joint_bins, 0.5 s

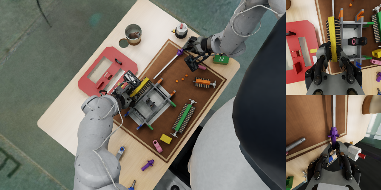R joints -15 -49 -74 -80 -39 44 -9, 315 -351 30, 60 19 -77, 80 -11 59, 14. L joints 17 -87 47 -44 29 -33 15, 366 -22 82, -14 -61 -78, -99 14 7, 17. Camera 224 105 1109, 10 -14 -98, -80 -60 0

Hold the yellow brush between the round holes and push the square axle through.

128 128 128 128 128 128 128 0 135 123 134 143 143 129 147 0
